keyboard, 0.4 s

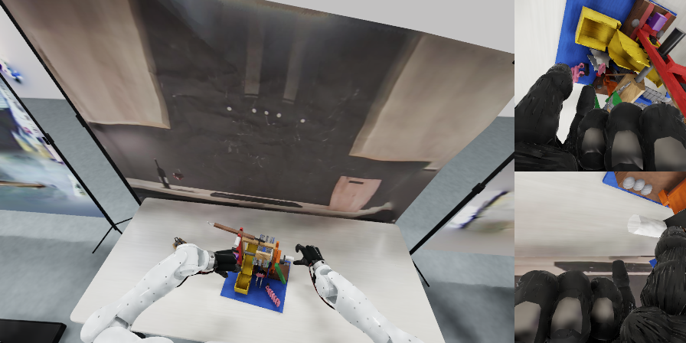R 210 1117 533, -68 71 18, -27 -1 -96, 47, tips -14 -112 187, -16 -174 186, -4 -125 121, 9 -127 111, 20 -126 101. L -100 1030 418, 18 91 -36, 75 12 65, 20, tips 4 125 184, -1 163 183, 1 125 124, 13 124 111, 23 124 101. Camera 1274, 1 71 71, 100 -1 0

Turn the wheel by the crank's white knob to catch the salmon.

R> a14 f16 w5 j1 x14 thumb 5 -5 -2 index 3 5 -2 L> z3
